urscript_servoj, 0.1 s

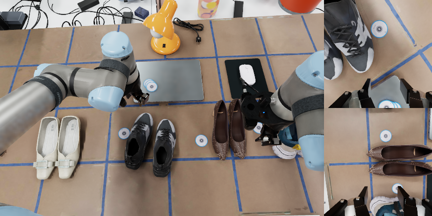R joints 84 -108 124 -106 -90 -93, 356 -273 201, 0 0 -100, 100 -3 0, 57. L joints -102 -109 -104 -57 90 -158, 529 122 98, -1 0 -100, 57 82 0, 57. Camera 161 -1 815, 42 3 -91, -2 -100 -4
servoj([1.4688, -1.8932, 2.1663, -1.8477, -1.5652, -1.6287]) # right
rq_move(88) # right
servoj([-1.7855, -1.9043, -1.8140, -0.9874, 1.5679, -2.7581]) # left
rq_move(90) # left

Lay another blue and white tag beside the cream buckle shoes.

rq_move(90) # right
servoj([-1.8222, -2.0393, -1.6345, -1.0326, 1.5724, -3.3417]) # left
